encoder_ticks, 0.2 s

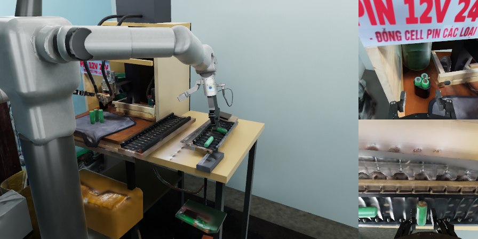R joints 88 28 -115 -51 6 5 68, 556 -320 46, 7 -18 -98, 95 31 1, 27. L joints 44 12 -16 -134 -21 22 2, 364 324 107, 94 7 -34, 7 -100 0, 56. Camera -418 -939 515, 71 60 -36, 65 -76 0
3047,2366,741,1468,2121,2106,2818,27,2554,2185,1866,527,1812,2294,2076,56

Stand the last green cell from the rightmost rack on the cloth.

3028,2356,738,1492,2120,2097,2807,27,2554,2185,1866,527,1812,2294,2076,56
